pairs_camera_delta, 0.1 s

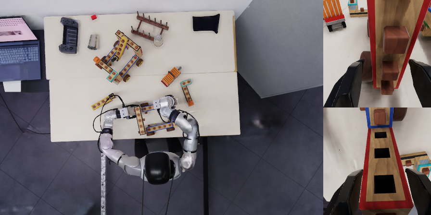R 65 -31 1379, 27 -2 96, -18 -98 3, 50. L -142 16 1429, 94 -20 28, 22 97 -5, 50. Camera 1505, 0 -5 -100

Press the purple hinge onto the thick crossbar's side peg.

R: position x=-7 y=+2 z=+1 rotation rx=-0.6 ry=-1.1 rz=-1.5 grip=+1 | L: position x=+3 y=+0 z=+1 rotation rx=+0.0 ry=+0.1 rz=+0.2 grip=+1
